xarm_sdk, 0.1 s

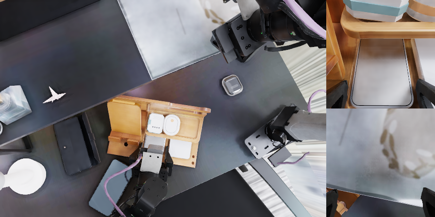R 270 -259 311, 47 0 -88, 0 -100 0, 90. L 175 24 24, 61 -58 -54, -69 -72 0, 73. Camera 151 5 787, 14 -10 -99, -58 -81 0
right.set_servo_cartesian([270.1, -258.6, 311.4, -179.7, -28.3, -0.4])
right.set_gripper_position(850)
left.set_servo_cartesian([174.8, 24.0, 24.1, 179.7, -57.3, -43.3])
left.set_gripper_position(691)

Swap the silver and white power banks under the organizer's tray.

left.set_servo_cartesian([174.8, 23.9, 24.0, 179.7, -57.3, -43.4])
left.set_gripper_position(496)
